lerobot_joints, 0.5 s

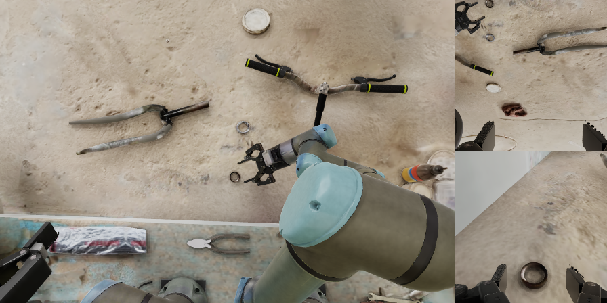R joints 70 -53 123 -118 -53 35, 406 -9 58, -27 76 -59, 94 34 0, 63. L joints 74 -140 102 -92 -83 -14, 268 273 691, 65 -5 -76, -1 100 -6, 88. Camera 304 -3 1027, 18 6 -98, 1 -100 -5
{"right_j1.pos": 69.6, "right_j2.pos": -52.9, "right_j3.pos": 122.8, "right_j4.pos": -118.5, "right_j5.pos": -52.6, "right_j6.pos": 35.3, "right_grip.pos": 72, "left_j1.pos": 73.9, "left_j2.pos": -140.2, "left_j3.pos": 101.7, "left_j4.pos": -92.4, "left_j5.pos": -82.6, "left_j6.pos": -14.2, "left_grip.pos": 100}

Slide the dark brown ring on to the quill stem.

{"right_j1.pos": 69.8, "right_j2.pos": -52.5, "right_j3.pos": 123.1, "right_j4.pos": -119.3, "right_j5.pos": -52.4, "right_j6.pos": 35.6, "right_grip.pos": 67, "left_j1.pos": 73.9, "left_j2.pos": -140.2, "left_j3.pos": 101.7, "left_j4.pos": -92.4, "left_j5.pos": -82.6, "left_j6.pos": -14.2, "left_grip.pos": 100}
